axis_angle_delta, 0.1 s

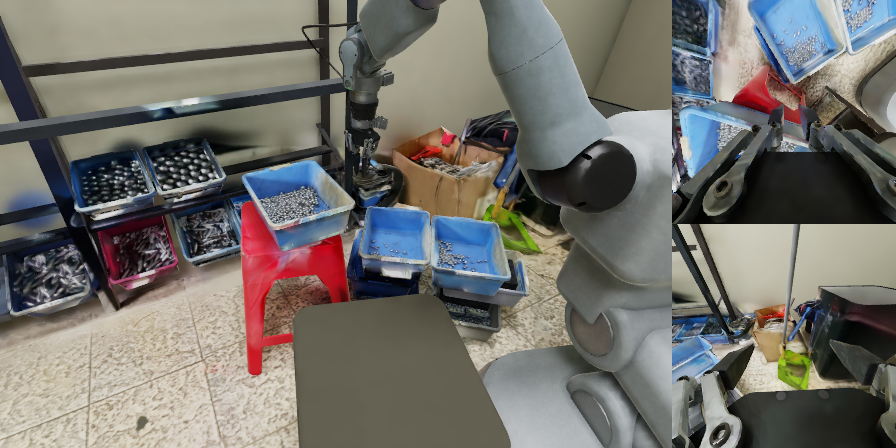R 420 -320 523, 92 28 -28, 29 -96 0, 101. L 408 447 529, -1 0 -100, -76 -65 0, 21. Camera -426 630 984, 80 -11 -59, -14 -99 0

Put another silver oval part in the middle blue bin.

left position: 0.6 7.1 1.1; rotation: -0.01 -0.07 1.00 7.0; gripper: 2.2
